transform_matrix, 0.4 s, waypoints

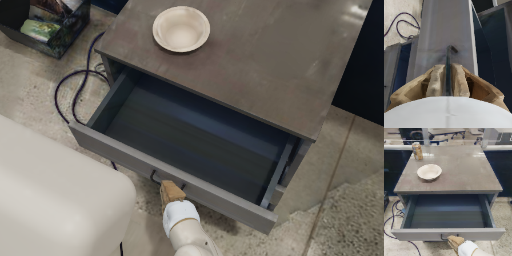R 367 -26 -156, 63 68 -37, 50 0 87, 5. Camera 43 -254 917, 42 19 -89, 42 -91 0
matrix: -0.591 0.500 0.633 0.367 0.731 0.000 0.683 -0.026 0.342 0.866 -0.365 -0.156; gripper: 0.005

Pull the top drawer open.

matrix: -0.590 0.496 0.637 0.340 0.730 -0.010 0.683 -0.026 0.345 0.868 -0.356 -0.157; gripper: 0.000
